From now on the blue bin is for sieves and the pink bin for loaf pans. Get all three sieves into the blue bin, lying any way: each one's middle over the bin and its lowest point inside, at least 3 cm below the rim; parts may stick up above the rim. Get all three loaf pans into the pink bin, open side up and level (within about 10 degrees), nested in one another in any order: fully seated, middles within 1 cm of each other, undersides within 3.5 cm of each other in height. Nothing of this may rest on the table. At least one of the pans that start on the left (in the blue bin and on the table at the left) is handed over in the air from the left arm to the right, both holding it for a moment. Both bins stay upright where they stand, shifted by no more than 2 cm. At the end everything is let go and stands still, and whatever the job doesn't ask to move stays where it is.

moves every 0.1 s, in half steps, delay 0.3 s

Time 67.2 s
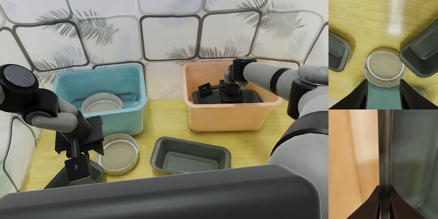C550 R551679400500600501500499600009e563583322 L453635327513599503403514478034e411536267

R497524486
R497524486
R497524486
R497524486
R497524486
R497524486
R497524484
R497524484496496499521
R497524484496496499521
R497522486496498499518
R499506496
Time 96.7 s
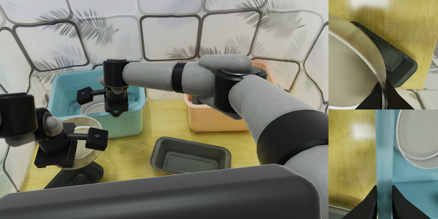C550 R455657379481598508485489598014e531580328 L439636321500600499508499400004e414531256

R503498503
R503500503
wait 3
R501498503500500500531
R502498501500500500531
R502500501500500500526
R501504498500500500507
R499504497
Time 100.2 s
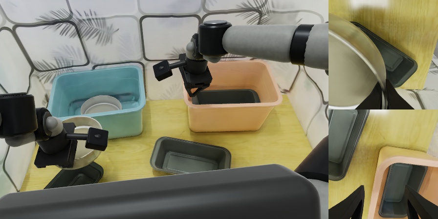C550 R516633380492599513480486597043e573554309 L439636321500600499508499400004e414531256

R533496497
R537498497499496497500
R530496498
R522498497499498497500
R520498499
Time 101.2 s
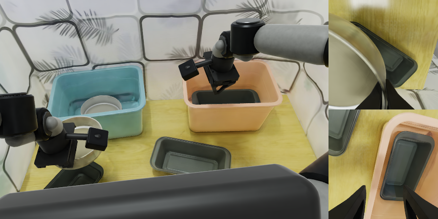C550 R532632380495599514477485596040e579551302 L439636321500600499508499400004e414531256

R511500498
R505500498
hold
hold
hold
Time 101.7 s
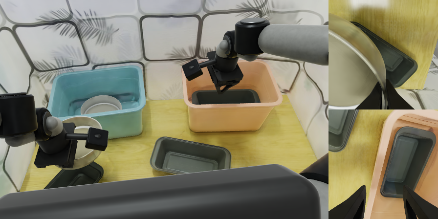C550 R535632380496599514477485596040e580551301 L439636321500600499508499400004e414531256

hold
hold
hold
hold
L500502530
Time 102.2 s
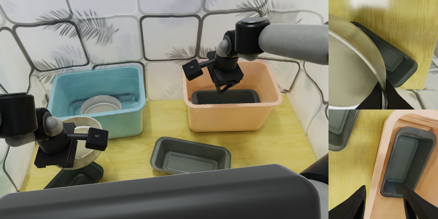C550 R535632380496599513476486596040e580550301 L439636321500600499508499400004e414532257

L502502560502498501497
L503502580
L505504574500498500497e500518566
L501506573e498522563
L500508570
L498510540
L505506544500500500497
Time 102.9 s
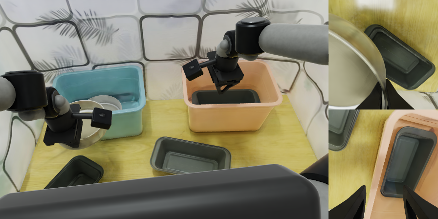C550 R535632380496599513476486596040e580550301 L439635336500600502509502400004e415533268

L504504559
L506500579502498501497
L506504572
L508508573
L507506575500500500497
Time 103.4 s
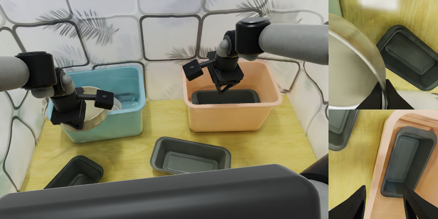C550 R535632380496599513476486596040e580550301 L438636351500600502512502401004e417537279

L508506543
L508506543
L506504560498500499497
L507502579
L511518570500500500497
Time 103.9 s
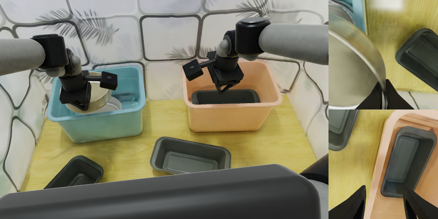C550 R535632380496599513476486596040e580550301 L438637367499600502513503401004e421542291

L510532567
L510534548
L510548531496500499497
L509564522
L505570521496500499497
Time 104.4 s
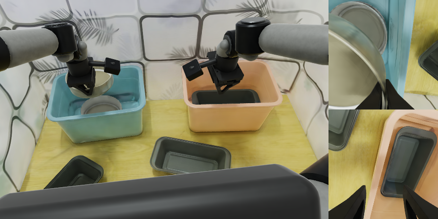C550 R535632380496599513476486596040e580550301 L437639384499600504515504401004e426550302

L507574509495502502497
L509564503496502505497
L512554502
L505542504499500504497
L501526503
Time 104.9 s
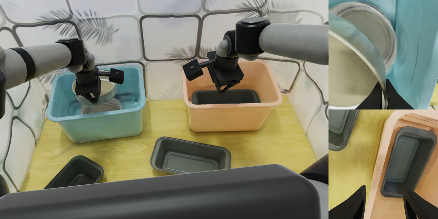C550 R535632380496599513476486596040e580550301 L437654388498600500515500401004e430561309

L503522503501500504497
L503520503
L501520503501498504497
L500522500
L501520503
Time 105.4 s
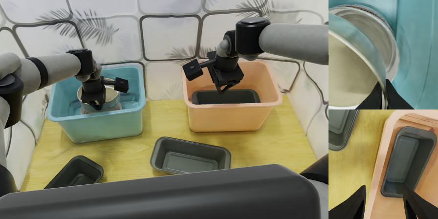C550 R535632380496599513476486596040e580550301 L438662388495600499514500401004e433566312

L501518503499500504497
L501516503
L504512501
L504508501
hold
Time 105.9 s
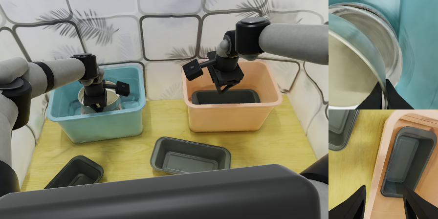C550 R535632380496599513476486596040e580550301 L438666389492600499515500401004e434569313

hold
hold
hold
hold
hold
hold
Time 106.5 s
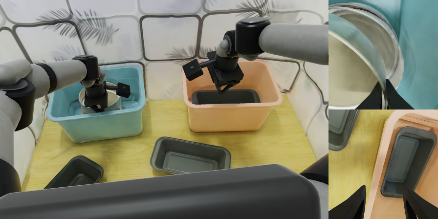C550 R535632380496599513476486596040e580550301 L438667389492600499515500401004e435570313

hold
hold
L500500500500500500522
L500500500500500500522
L500500500500500500518
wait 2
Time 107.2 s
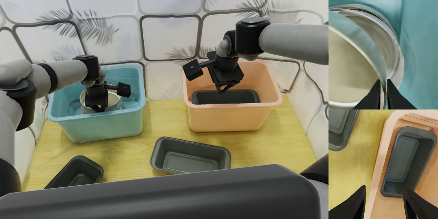C550 R535632380496599513476486596040e580550301 L438667389492600499515500401014e435570313

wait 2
L501482498501500498500
L501464498501500496500
L499438497503500492500
L492422499503500491500
L491414495503500492500
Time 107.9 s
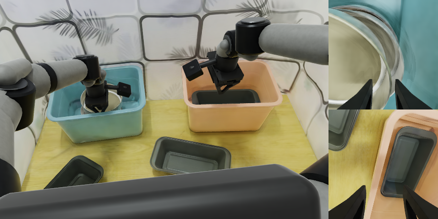C550 R535632380496599513476486596040e580550301 L439666389493600499515500401024e435569313

L495412492503502492500
L501412485506502496505
L499414480509500499505
L495416473514500503514
L494416468519498505512
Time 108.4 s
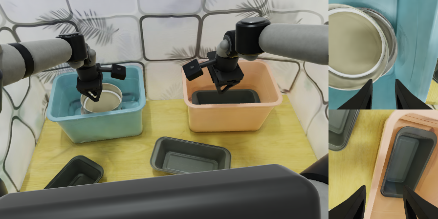C550 R535632380496599513476486596040e580550301 L439647389499600503514503401025e430557307

L491448478514498503508
L491480490
L493504495
L494508494
L496508494
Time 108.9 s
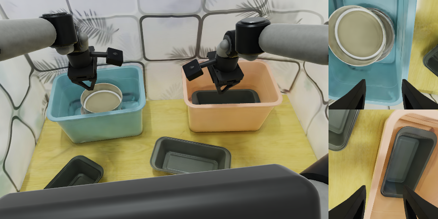C550 R535632380496599513476486596040e580550301 L441629384498599514514514402039e425544297

L496506494
L495504496
L499502497
hold
hold
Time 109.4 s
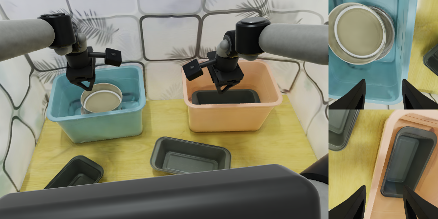C550 R535632380496599513476486596040e580550301 L440629383498599514514514402039e425544296

hold
L503504499501498498500e500502500
L506512494502494494500e496502499
L509526488502488490500e494506498
L507538479502482488500e490508498
L506546470501476485500e487510495
L507552462502470484500e485510495
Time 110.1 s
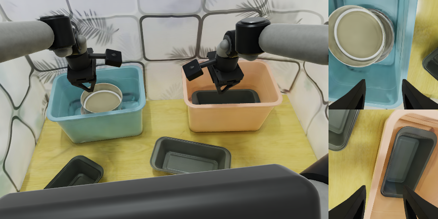C550 R535632380496599513476486596040e580550301 L441631383501599515517514403039e424544296

L502556454501464485500e483512494
L495560443496460488500e483514494
L490562433492456493500e483514494
L486562422490456498500e481514493
L485558412487458502500e482514491
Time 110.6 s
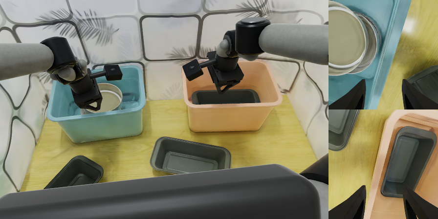C550 R535632380496599513476486596040e580550301 L443643374510598518543512411039e421546295

L482552404484460503500e483512489
L480546401481462506500e484510490
L483538405480468508500e486512493
L489528413480474510500e488510493
L489520424482480508500e489508494
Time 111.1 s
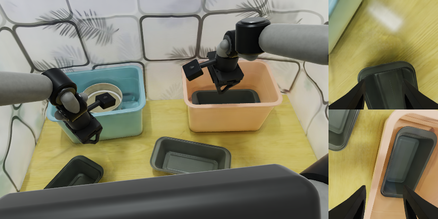C550 R535632380496599513476486596040e580550301 L440658353505599511574504432039e417550293

L491512443485486505500e493504495
L493506466490492503500e495502496
L498500489e498500499
L499500496
hold
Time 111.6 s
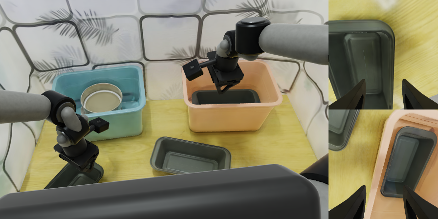C550 R535632380496599513476486596040e580550301 L437664334498600496585500448039e414552291

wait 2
L492520476494500506500
L485540454487500508500
L488536457487500506500
L491534465489502507500
L488538464488502509500e515516523
